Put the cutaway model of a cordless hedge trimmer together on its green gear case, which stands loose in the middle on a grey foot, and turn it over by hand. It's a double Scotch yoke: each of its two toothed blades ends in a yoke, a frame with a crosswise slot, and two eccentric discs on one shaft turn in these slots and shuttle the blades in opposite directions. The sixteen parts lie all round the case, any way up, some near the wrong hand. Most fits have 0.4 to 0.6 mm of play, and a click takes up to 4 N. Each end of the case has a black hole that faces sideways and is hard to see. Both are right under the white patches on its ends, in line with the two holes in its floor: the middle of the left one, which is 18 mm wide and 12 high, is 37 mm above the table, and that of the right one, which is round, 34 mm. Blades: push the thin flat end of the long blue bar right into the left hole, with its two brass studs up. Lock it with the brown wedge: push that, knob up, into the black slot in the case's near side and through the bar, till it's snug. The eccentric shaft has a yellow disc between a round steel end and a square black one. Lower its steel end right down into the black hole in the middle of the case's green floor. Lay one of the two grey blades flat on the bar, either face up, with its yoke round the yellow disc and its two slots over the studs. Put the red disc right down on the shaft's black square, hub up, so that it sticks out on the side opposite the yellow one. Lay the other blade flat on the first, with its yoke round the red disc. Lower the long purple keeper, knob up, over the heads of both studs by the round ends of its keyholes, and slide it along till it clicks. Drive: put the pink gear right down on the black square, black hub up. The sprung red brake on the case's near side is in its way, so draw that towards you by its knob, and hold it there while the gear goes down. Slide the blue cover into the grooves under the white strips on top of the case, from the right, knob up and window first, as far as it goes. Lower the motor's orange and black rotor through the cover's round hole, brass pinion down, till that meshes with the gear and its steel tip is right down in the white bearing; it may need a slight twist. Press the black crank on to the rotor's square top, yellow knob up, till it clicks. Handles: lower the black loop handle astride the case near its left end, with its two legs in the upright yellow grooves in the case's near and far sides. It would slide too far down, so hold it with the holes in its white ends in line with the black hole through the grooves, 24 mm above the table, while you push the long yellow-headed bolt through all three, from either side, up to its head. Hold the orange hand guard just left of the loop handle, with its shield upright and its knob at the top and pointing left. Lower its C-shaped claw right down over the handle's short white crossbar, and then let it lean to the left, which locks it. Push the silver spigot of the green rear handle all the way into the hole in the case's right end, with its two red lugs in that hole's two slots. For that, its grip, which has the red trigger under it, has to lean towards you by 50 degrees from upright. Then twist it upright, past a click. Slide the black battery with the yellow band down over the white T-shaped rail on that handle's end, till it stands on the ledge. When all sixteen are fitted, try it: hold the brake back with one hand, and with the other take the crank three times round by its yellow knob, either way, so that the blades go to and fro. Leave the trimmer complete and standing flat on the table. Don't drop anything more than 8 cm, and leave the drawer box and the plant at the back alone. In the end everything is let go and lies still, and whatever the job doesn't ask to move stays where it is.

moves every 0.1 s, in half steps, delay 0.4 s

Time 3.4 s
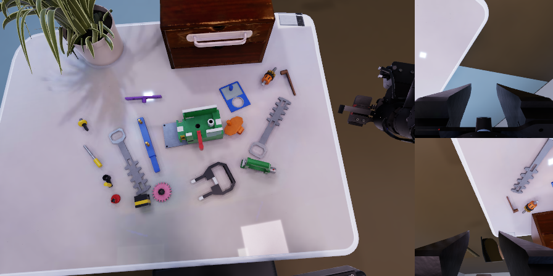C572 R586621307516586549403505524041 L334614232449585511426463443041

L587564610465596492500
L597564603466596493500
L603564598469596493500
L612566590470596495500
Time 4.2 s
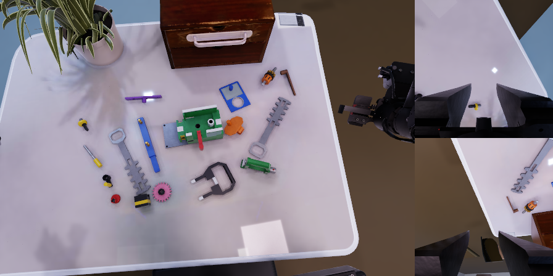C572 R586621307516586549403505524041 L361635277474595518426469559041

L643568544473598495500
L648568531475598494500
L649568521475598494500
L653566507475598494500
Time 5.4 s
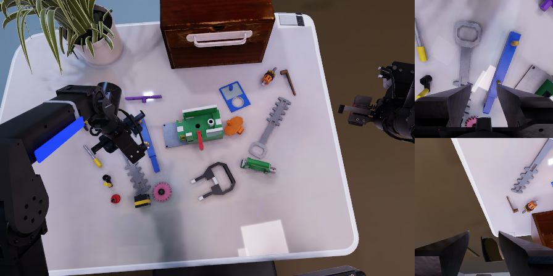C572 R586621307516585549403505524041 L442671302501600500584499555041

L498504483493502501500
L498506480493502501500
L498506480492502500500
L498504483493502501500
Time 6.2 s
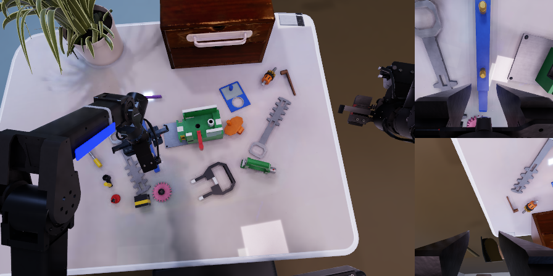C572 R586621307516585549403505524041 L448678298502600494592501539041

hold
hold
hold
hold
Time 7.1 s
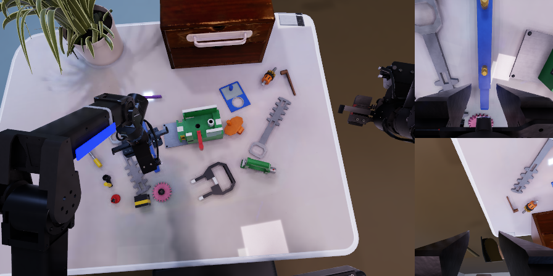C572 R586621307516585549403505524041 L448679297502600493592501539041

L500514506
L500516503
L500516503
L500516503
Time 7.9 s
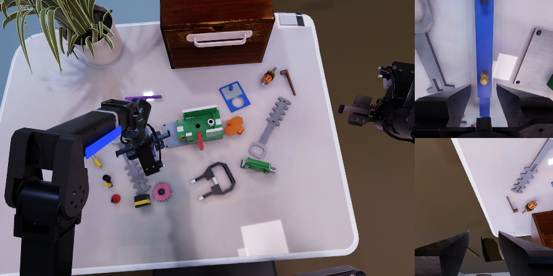C572 R586621307516585549403505524041 L449686296502600492592502539041

hold
hold
hold
hold
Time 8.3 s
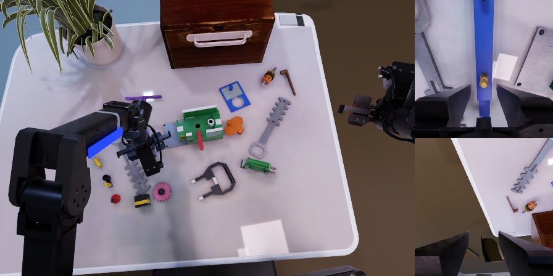C572 R586621307516585549403505524041 L449687296502600493592501539041

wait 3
L500500500499500499470
L500500500499500499470
L499480499499500499482
L500460497499500499489
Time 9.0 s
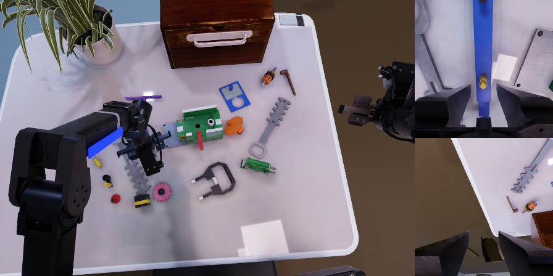C572 R586621307516585549403505524041 L449687297502600493592501539041

L498454507500476500489
L499456523503452503489
L498474530504426504490
L498484532504412504490
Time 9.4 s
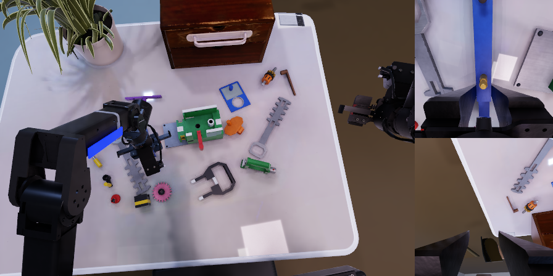C572 R586621307516585549403505524041 L449685296501600492592502539022

L496490534504404504490
L495496530501402504490
L495496527501402504490
L496494528503402503490
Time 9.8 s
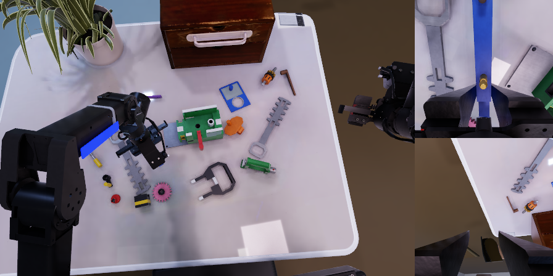C572 R586621307516585549403505524041 L449680300502600495577502564022

L498494527504410502490
L498496524504418502490
L509504519501444501490
L524512516501464501490
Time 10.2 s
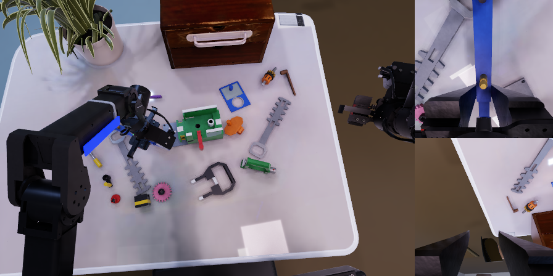C572 R586621307516585549403505524041 L449679307500600498522502598022

L521510508503482500490
L513504505501492499490
L504498507
L498494510
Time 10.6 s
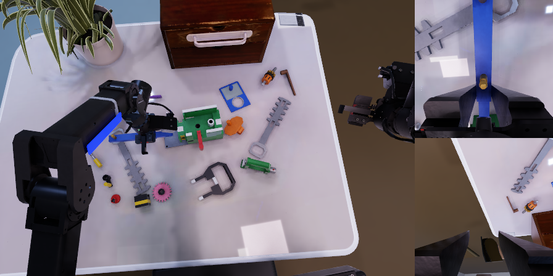C572 R586621307516585549403505524041 L449680311499600499484501599022

L498498504
L500498506
L500498506
L500498506
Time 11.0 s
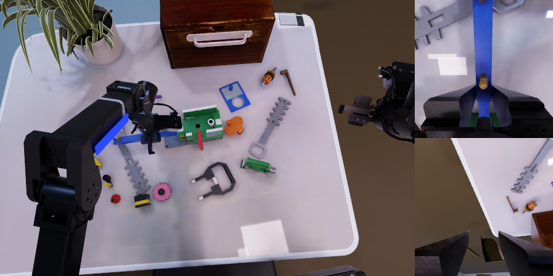C572 R586621307516585549403505524041 L452681310499600499482501598022

hold
hold
hold
hold
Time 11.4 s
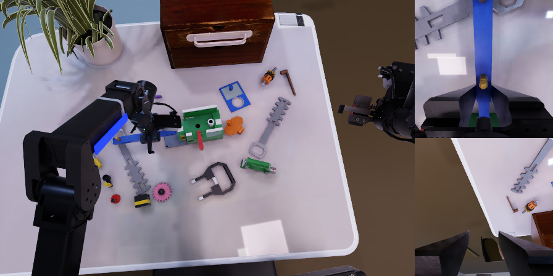C572 R586621307516585549403505524041 L451681311499600499482500598022

L503500500
L506498500
L507498502
L508500500
L510500496
L510502496
L511500498
L509500497
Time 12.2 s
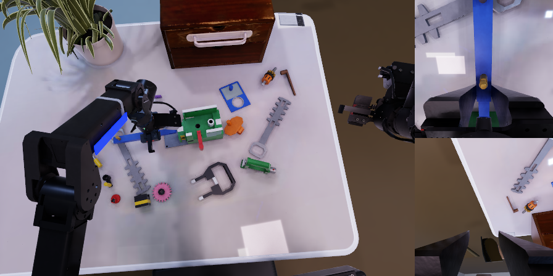C572 R586621307516585549403505524041 L452681312500600501481499598022

L509500497
L509500497
L513500499
L516500499
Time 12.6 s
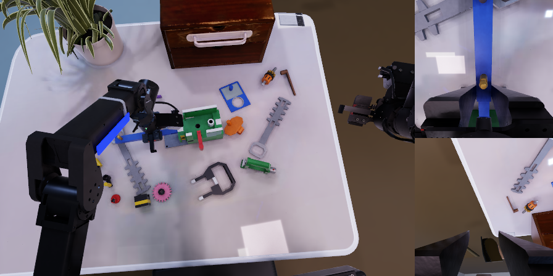C572 R586621307516585549403505524041 L454681312500600500481500598022

L518498502
L517498501
L514498500
L514498500
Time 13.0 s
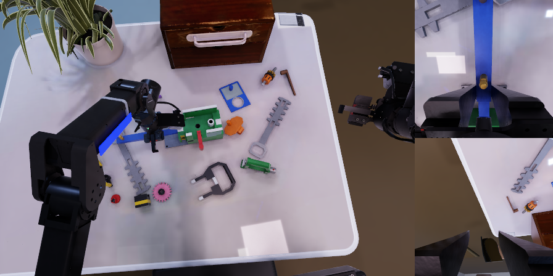C572 R586621307516585549403505524041 L455681312500600500481500598022

L517500501
L517500501
L517498501
L514498500
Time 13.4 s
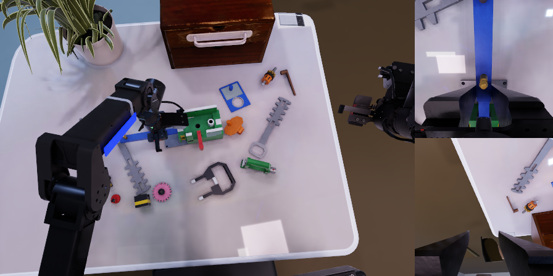C572 R586621307516585549403505524041 L458681312500600500481500598022

L513498499
L514500500
L517498501
L516498499
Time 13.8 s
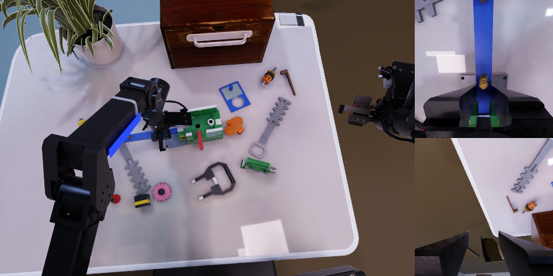C572 R586621307516585549403505524041 L460681313500600500481500598022

L514498500
L514500500
L516500499
L517498501
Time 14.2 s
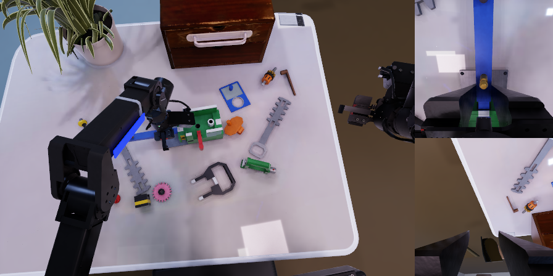C572 R586621307516585549403505524041 L463681313500600500481500598022

L514498500
L513498499
L514498500500502497490
L516496502
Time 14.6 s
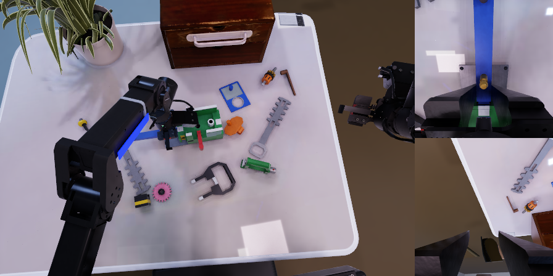C572 R586621307516585549403505524041 L465681314500600500481500598022

L516496502
L520496501500502494490
L521496502502502493490
L523494504503502492490
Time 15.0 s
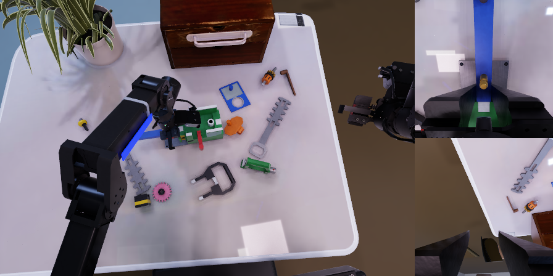C572 R586621307516585549403505524041 L467681314500600500481500598022

L521496502503502492490
L521494502502502493490
L521494502502502493490
L521494502502502493490
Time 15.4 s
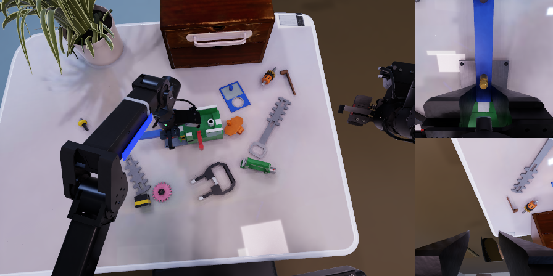C572 R586621307516585549403505524041 L467681314500600499481501598022

L521496502502502493490
L521496502502502493490
L521496502502502493490
L520496503502502493490
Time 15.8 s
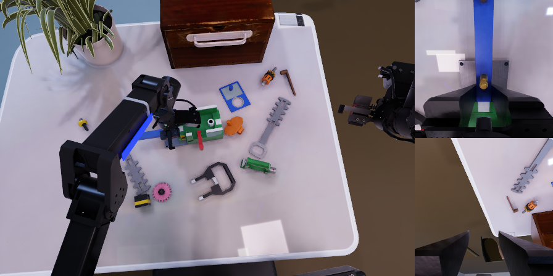C572 R586621307516585549403505524041 L467681314500600500481500598022

L518496502502502493490
R500500500500500500474 L511498500502502496517
R500500500500500500474 L501500501500500500517
R500520550506492497485 L494480500500500503513
R498542598513484496500 L482464501500498506500
R489564628519474496500 L462436506501496507500
R486570634521472494500 L440416510503492509500
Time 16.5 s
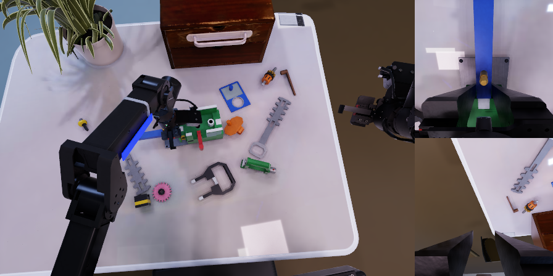C572 R586621307516585549403505524024 L469680314503600500481500598031

R481580631523470492500 L394412510504482513500
R478588625523470492500 L351418508504474516500
R471600612524470491500 L336426504505470517500
R466608604524470491500 L345430495507472519500
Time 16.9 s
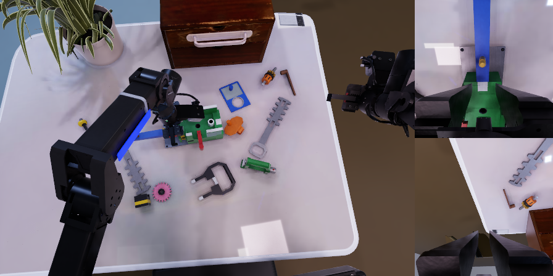C572 R585633326511581557401505512016 L471668316508600504481498598038

R461618587524470491500 L398460491502484517500
R457622574524470491500 L439490491498492516500
R458616567523474492500 L458512487495496515500
R461610564519480493500 L462514486492496515500
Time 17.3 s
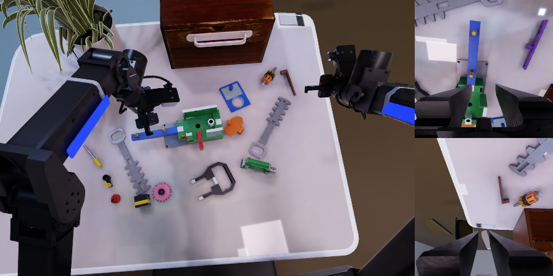C572 R581650345504574567400508497016 L453654318507599509468494595038

R478562540513488496500 L461508490495496515500
R491522514506494497500 L458506490495496515500
R500498506 L462510489494496514500
R503498503 L476506492497498508500
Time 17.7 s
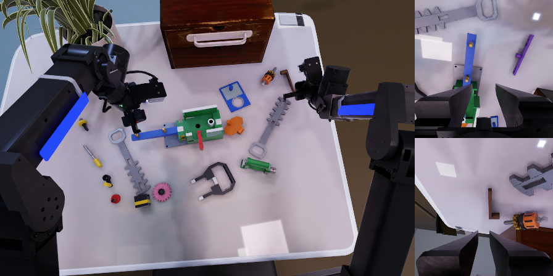C572 R572677360494563577403514481016 L448649318506599512465491593038

L489504497
R501504499 L496504498
R501504499
R500504497
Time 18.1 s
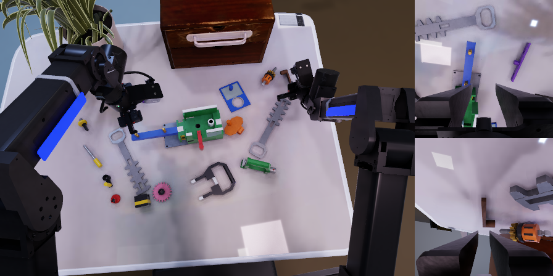C572 R571679361493561579403516479016 L444650317500599510463490593038

R500504497
hold
R500504497
R500504497
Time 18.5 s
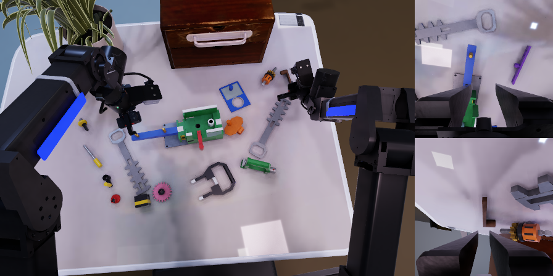C572 R571679362493561579404516479016 L443650317499600510464491593038

hold
hold
R497510514
R495520527
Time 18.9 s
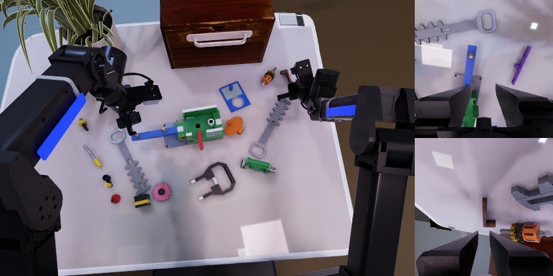C572 R571679361493561579404516479016 L443650317499600510464491593038

R494516520
R492514518
R494512522
R496514523
R497512514
R497508511
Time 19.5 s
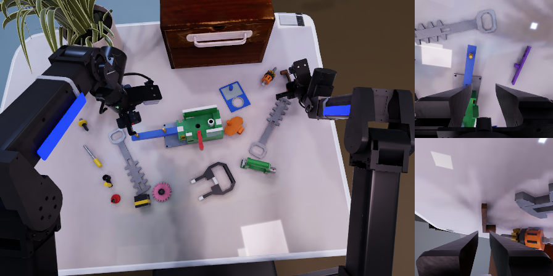C572 R570683365492561579404516478016 L443650317499600510464491593038

R497506514
R495508515
R497510514
R498510513
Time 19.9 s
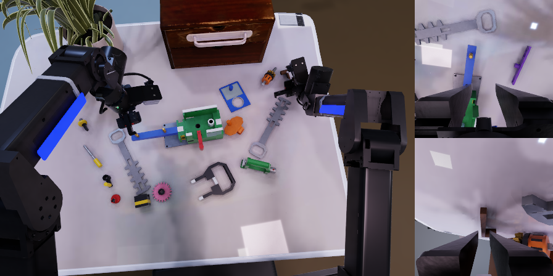C572 R570685368492561579404516478016 L443650317499600510464491593038

R497506508
R497502506
R497500503
R497498503
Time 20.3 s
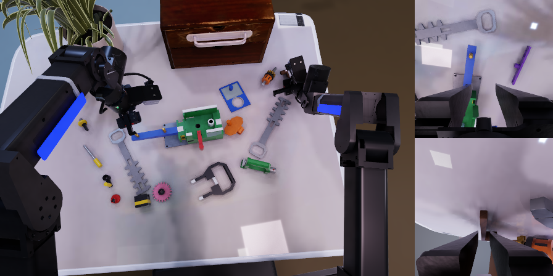C572 R570687371492561579404516478016 L443650317499600510464491593038

hold
hold
hold
hold
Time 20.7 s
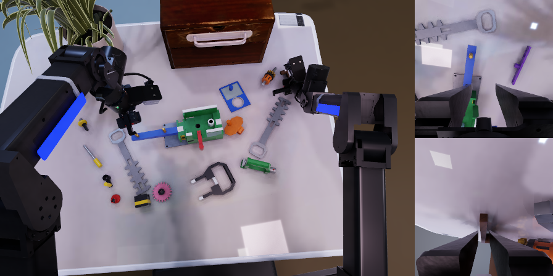C572 R570687371492561579404516478016 L443650317499600510464491593038

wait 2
R500500500501500501485 L500500500500500500491
R500500500501500501485 L500500500500500500491
R500478500500500500495 L541506511509526492494
R501456499 L580512521520552484500
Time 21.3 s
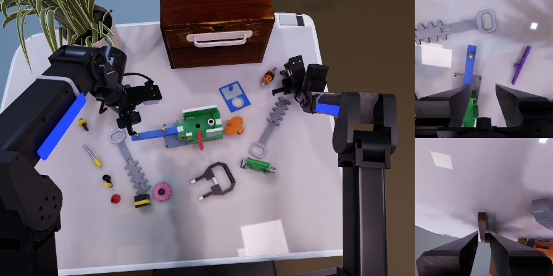C572 R569687371493561579404516478016 L443650317499600510464491593038

R487432468496494501500 L614510525530574477500
R474418440491488503496 L632502524538582476500
R430436414477470505496 L630494518542584477500
R393458403463454507496 L626488511545582477500
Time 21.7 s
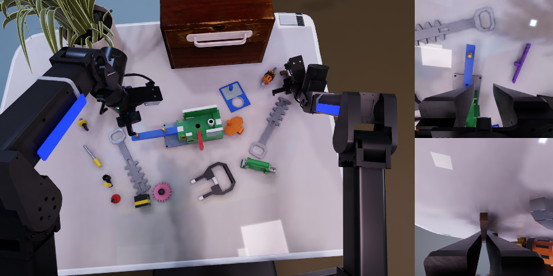C572 R569685370493562578404515479005 L447652318504599514475488596030

R369470390456444511496 L622482501547582480500
R369472379453444514496 L622478492550580483500
R386462373456448517496 L619472481553578483500
R398454368457452519496 L615466471556578483500
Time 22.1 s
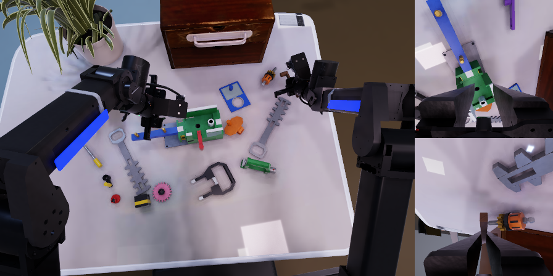C572 R560673357481571568407509464005 L470653320529592527521466592030

R405442364458454520496 L609460461559576483500
R411434361460456521496 L605458454560574485500
R422426365462460524496 L600472463553562486500
R432424369465466524496 L597488472546550487500
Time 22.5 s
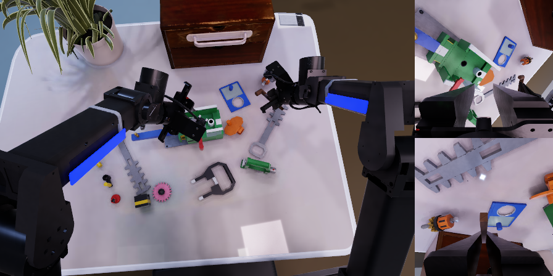C572 R538665335456583536423487437005 L491650315553578533554439558030

R460450417477478516496 L560500485526528492500
R480476461488490508496 L526506489509512497500
R498492489 L504504499
R499494496
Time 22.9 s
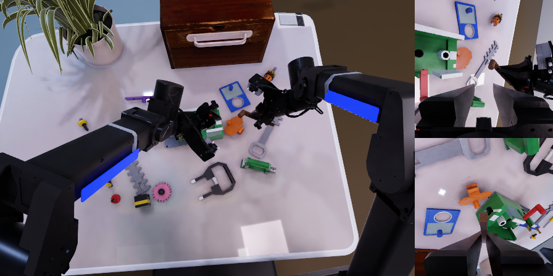C572 R525654314442581508441465428006 L507644309570563532562423516030

R497494497
R497494497
R497494497
R499494499
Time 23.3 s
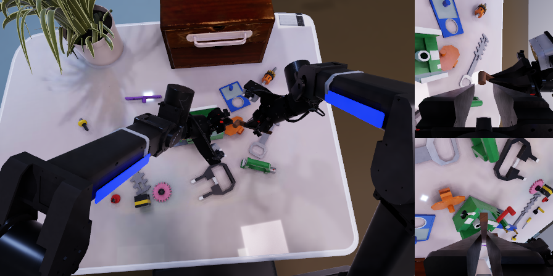C572 R522650307439579498447457427006 L512645307574560530561421504030

R500496500
hold
hold
hold
L510508502
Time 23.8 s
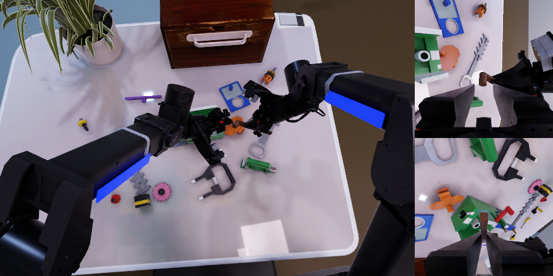C572 R521649306438578498448456427006 L512645307575560530561421504030

L518516505500500497500
L520520506
L516514502
L514508503
L511506506
L511510506
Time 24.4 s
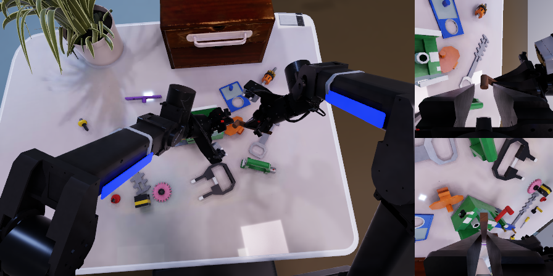C572 R522649306438578498448456427006 L514648308575559530560421505030

L511510506
L511512506
L511510506
L506506503
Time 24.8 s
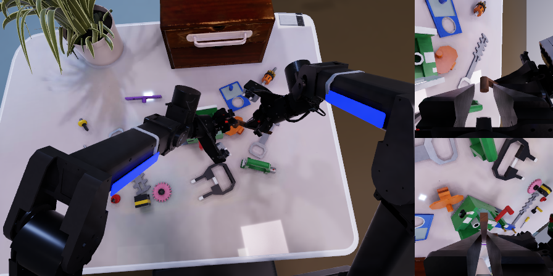C572 R522649307438578498448457427006 L517649309576558529560420504030

L501504501
hold
hold
hold
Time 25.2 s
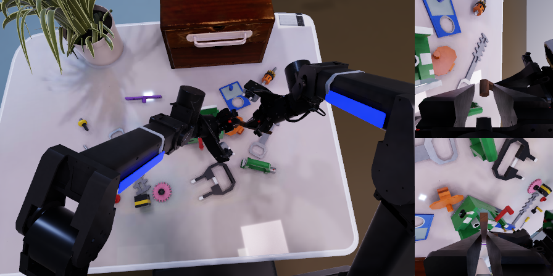C572 R522649307438578498448457427006 L519650310576558529560420504030

hold
hold
L500500500500500500477
L500500500500500500477
L500500500500500500488
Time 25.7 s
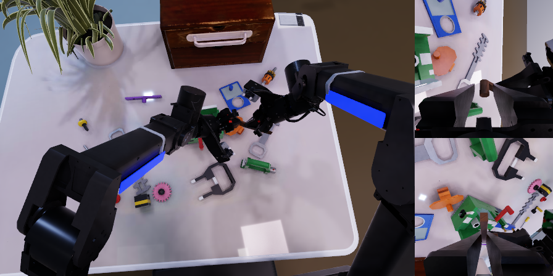C572 R522649307438578498448457427006 L518651310575559530560420504030

L497502500499500501493
L497502500499500501493
L499502499499500501493
hold
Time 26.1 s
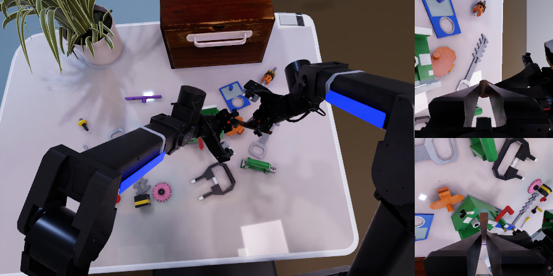C572 R522649307438578498448457427005 L519650310576558530560420504014

hold
hold
hold
R500500500500500500517
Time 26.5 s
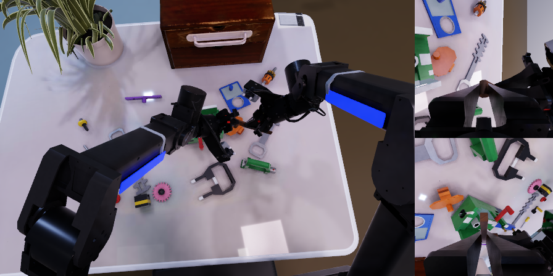C572 R522649307438578498448457427006 L519650310575559530560420505014

R500500500500500500518
R511486500500500500514 L490504487479480498490
R523472501 L482502475461460493490
R542454518507502496500 L473500465445442488490
R551448534514504492500 L473492465441434487490
R563448570530510483500 L469494464441428484490
R571452596543514476500 L466496458441426484490
